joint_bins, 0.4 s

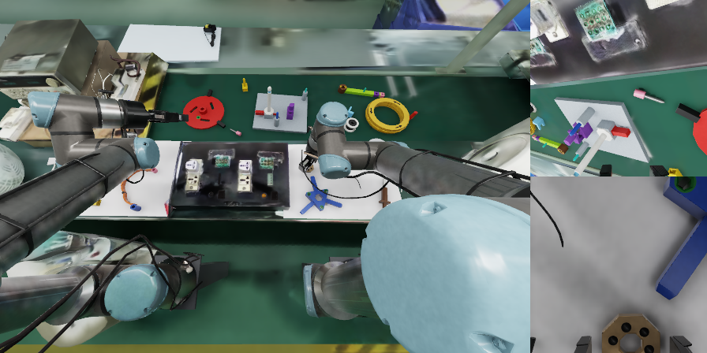R joints 90 -81 130 -139 -90 -46, 425 -175 25, 0 0 -100, -71 70 0, 58. L joints 92 -89 130 -164 -132 6, 497 274 225, 43 -66 -62, 44 75 -49, 30. Camera 76 1 753, 38 0 -93, 1 -100 0

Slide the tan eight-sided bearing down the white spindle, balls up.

128 130 128 125 128 128 169 128 128 128 128 128 128 91
